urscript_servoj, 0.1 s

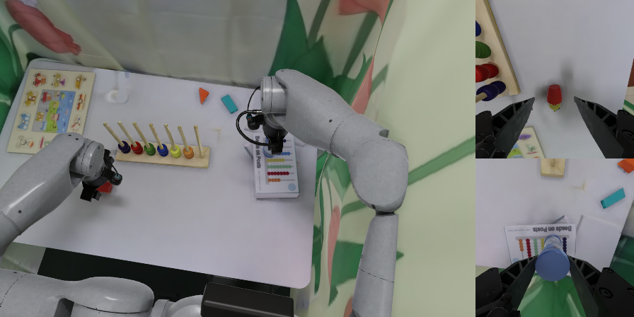R joints 16 -87 -48 -66 60 29 53, 473 -14 148, 0 0 -100, 99 17 0, 43. L joints 81 -5 -54 -103 12 14 -66, 289 440 78, 0 11 -99, -100 8 1, 66. Camera 92 16 1092, 31 6 -95, 17 -98 0
servoj([0.2780, -1.5235, -0.8352, -1.1546, 1.0407, 0.5089, 0.9177]) # right
rq_move(114) # right
servoj([1.4197, -0.0810, -0.9510, -1.7964, 0.2010, 0.2356, -1.1535]) # left
rq_move(40) # left

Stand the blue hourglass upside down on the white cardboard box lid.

servoj([0.2708, -1.5250, -0.8364, -1.1507, 1.0385, 0.5051, 0.9146]) # right
rq_move(255) # right
rq_move(39) # left
